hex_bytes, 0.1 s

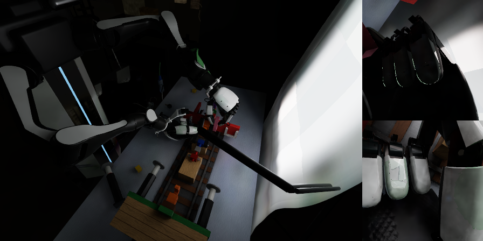R 69 588 483, 84 12 -52, -15 -88 -45, 14, tips 39 88 66, 40 49 70, 23 74 8, 39 72 -5, 53 72 -17. L 151 531 484, -27 76 -58, 90 0 -43, 12, tips 29 -93 71, 31 -53 71, 20 -74 9, 32 -73 -5, 47 -73 -20. Camera 679, 0 73 68, 100 0 0

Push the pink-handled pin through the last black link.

8038098207FE7FD7E6FFF800800800800800800800800800800800800800800800800800800800800800FFF800800800800800800800800800800800800800800800
